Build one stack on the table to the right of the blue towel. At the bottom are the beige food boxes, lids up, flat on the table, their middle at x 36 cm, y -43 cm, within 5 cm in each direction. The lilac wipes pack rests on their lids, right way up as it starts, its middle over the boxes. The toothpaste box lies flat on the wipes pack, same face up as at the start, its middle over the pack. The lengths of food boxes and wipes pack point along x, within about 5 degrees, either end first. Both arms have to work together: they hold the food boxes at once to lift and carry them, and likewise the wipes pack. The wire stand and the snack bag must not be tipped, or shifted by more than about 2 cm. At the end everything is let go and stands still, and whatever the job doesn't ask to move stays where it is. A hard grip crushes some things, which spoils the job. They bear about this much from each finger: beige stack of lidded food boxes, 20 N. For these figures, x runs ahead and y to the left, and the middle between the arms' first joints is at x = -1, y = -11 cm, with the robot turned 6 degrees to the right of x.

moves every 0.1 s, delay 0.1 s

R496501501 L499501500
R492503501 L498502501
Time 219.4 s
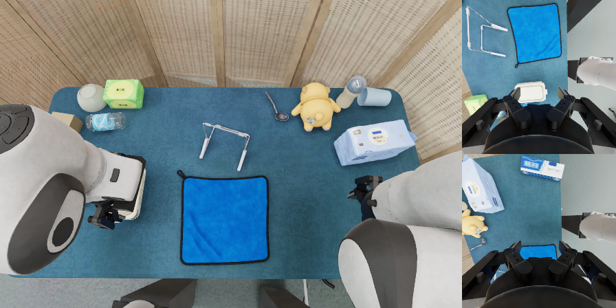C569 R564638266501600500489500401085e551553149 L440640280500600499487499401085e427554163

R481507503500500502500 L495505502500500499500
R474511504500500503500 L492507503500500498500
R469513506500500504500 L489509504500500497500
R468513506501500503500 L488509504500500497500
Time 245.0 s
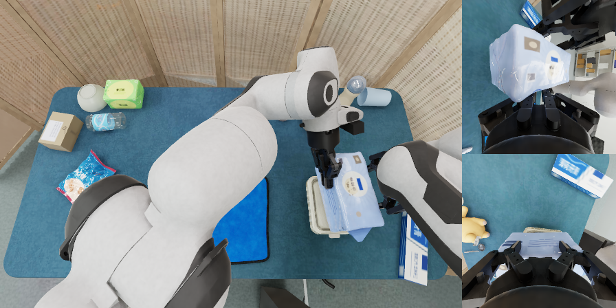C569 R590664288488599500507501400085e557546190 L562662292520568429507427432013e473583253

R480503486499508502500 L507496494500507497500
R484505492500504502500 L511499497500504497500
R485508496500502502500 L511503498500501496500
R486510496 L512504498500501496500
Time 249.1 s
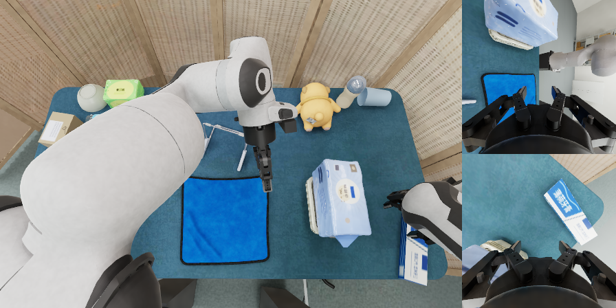C569 R618685268493600497560502420085e567548198 L519655291516567428499427432067e455563244

R526516485502481498500 L495498498500501499518
R526517485501481498500 L499500498500500499510
R526517485501482499500
R527516485502481499500
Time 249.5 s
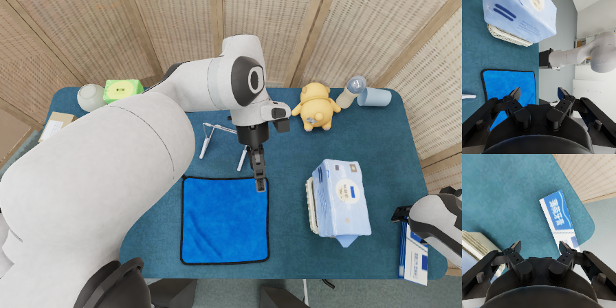C569 R629691262497600497580501440085e571549202 L517655290515567428499427432085e454562243

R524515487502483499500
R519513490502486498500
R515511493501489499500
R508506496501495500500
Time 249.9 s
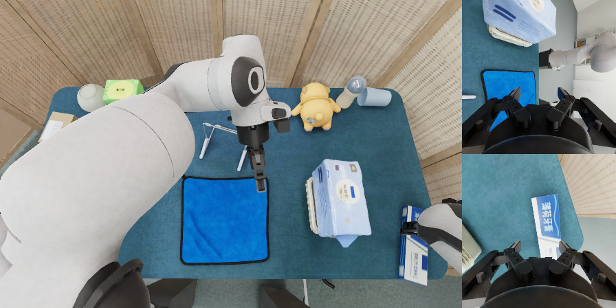C569 R637697257499600499592500460085e575551205 L517654290516568428499427432085e454562242

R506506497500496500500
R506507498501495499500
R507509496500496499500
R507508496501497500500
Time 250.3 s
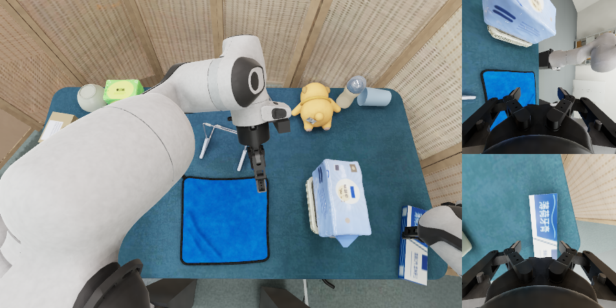C569 R640700255500600499594500465085e578552207 L517654290516568428499427431085e454562242

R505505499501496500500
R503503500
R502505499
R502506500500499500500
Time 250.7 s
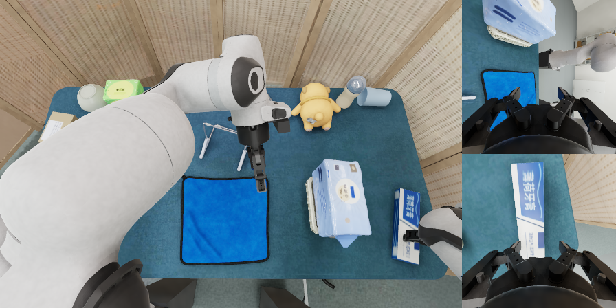C569 R641701254500600500595500469085e579553209 L517654290516567428499427431085e454562242

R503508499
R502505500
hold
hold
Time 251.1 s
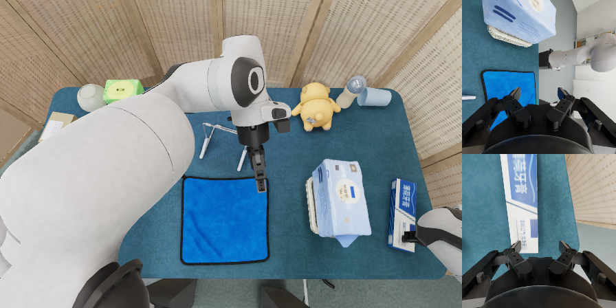C569 R641703254500600500595500470085e580554210 L517654290516567428499427432085e454562242

hold
hold
R500500506
R499500511
R497502520
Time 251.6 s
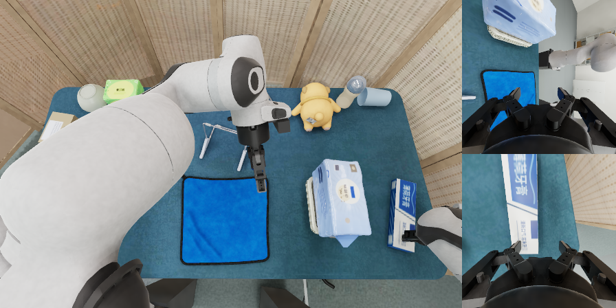C569 R641703256500600500595500470085e581555211 L517654290516567428499427432085e454562242

R496503524
R496503527500499500500
R497503526
R497503525
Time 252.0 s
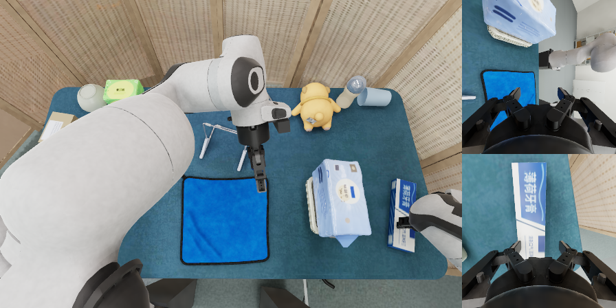C569 R640703267500600501596500471085e581557215 L517654290516567428499427432085e454562242

R497503526
R497503522
R498504517
R499509507
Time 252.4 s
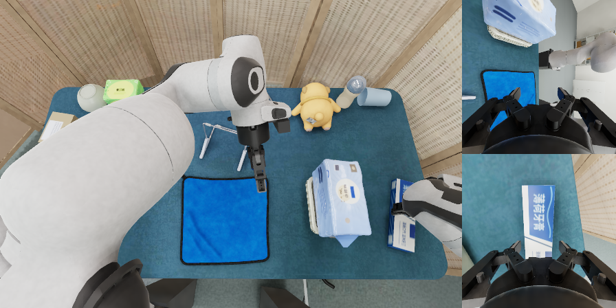C569 R639704276500600501596500471085e582559219 L517654290516567428499427432085e454562242

R500513502
R500515500
R501514501
R501508501
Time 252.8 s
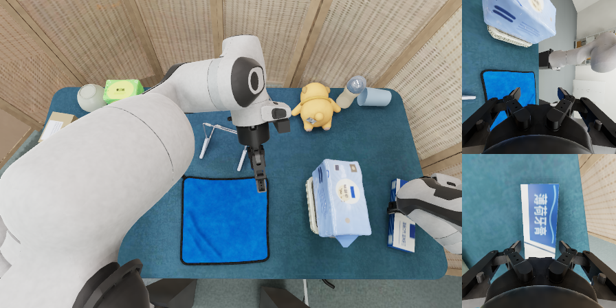C569 R638710277500600500596500471085e583561222 L517654290516567428499427432085e454562242

R501504500
R501501501500499500460
R500501501500499500460
R500501500500500500460
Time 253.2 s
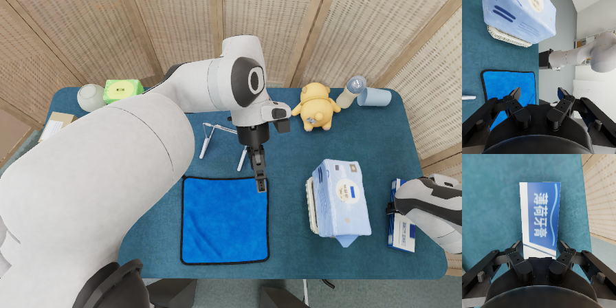C569 R638710277500600500596500472073e584562223 L517654290516567428499427432085e454562242

R500502500499500500460
R500501500499500500460
R500501500499500500460
R500501500500500500460
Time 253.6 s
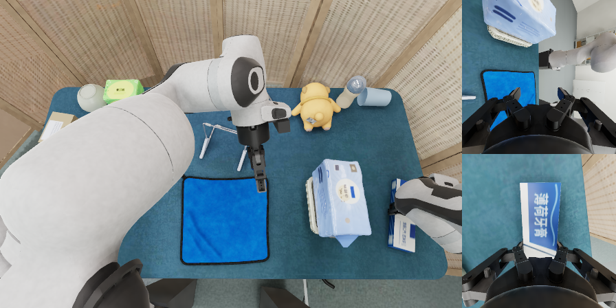C569 R639710277500600500596500472061e584562223 L517654290516567428499427432085e454562242

R500501500500500500460
R500496500
R500491500
R500475500
R500461499
